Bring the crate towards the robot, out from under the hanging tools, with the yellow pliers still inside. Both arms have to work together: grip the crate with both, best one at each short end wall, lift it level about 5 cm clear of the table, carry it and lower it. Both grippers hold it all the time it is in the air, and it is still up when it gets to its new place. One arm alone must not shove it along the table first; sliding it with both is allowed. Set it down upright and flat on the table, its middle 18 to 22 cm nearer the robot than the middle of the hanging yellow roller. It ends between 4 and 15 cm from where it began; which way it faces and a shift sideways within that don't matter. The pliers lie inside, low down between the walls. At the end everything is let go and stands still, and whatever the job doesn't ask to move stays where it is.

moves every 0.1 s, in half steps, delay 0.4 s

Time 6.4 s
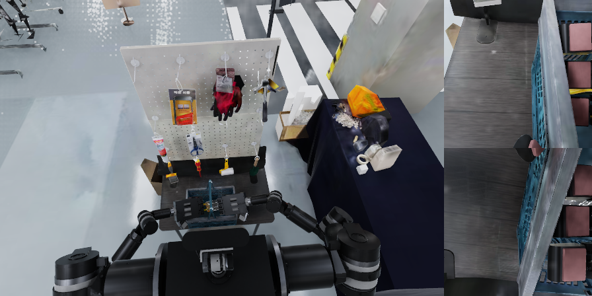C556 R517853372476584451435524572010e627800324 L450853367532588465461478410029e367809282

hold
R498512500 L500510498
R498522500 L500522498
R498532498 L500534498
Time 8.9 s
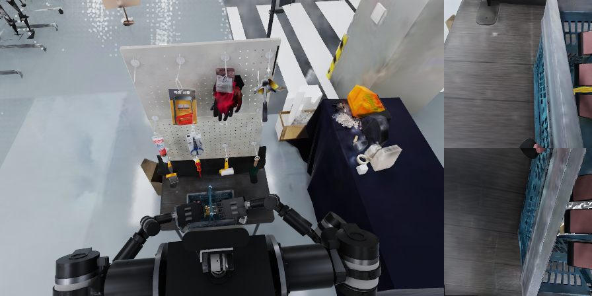C556 R519868372477584450435525572060e623804319 L449867366532588465462478410073e366809279

R511422487 L491418483
R517418481 L486414477
R537432483 L465428478
R553446484 L450444476
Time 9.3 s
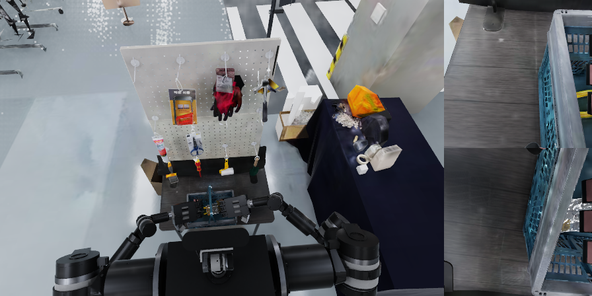C556 R521858371477583450435525572071e627803319 L447857365532588465462478410081e362808278

R549468489 L453466481
R540484495 L461484487
R522492498 L478494494
R506500500 L494500500
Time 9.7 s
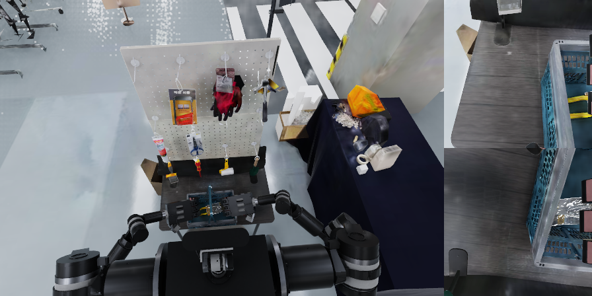C556 R529842366477583450435525572071e634801318 L440841359532588465462478410081e356806276

hold
hold
hold
hold
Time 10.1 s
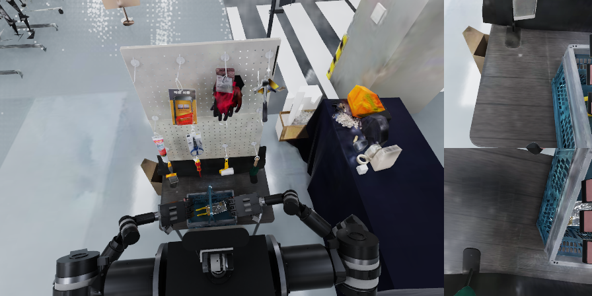C556 R534840366477584450435524572071e640800317 L435839358532588465462478410081e351805274

hold
hold
hold
hold
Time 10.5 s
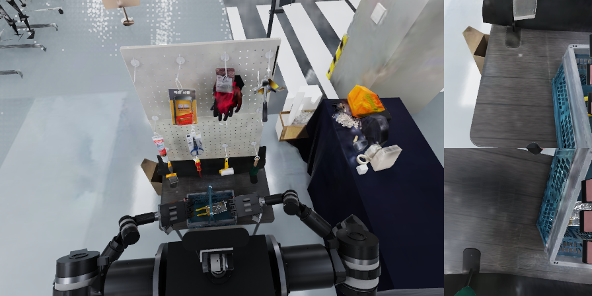C556 R534840366477584450435525572071e640800317 L435839358532588465462478410081e351805274

hold
hold
hold
hold
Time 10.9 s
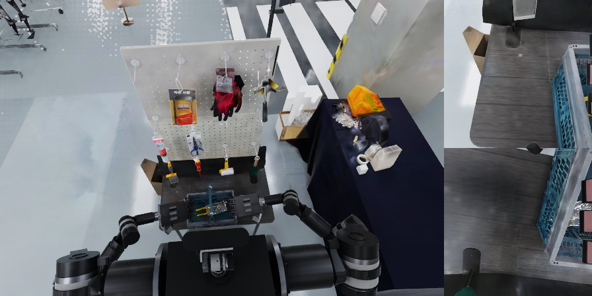C556 R534840366477584450435525572071e640800317 L435839358532588465462478410081e351805274

done
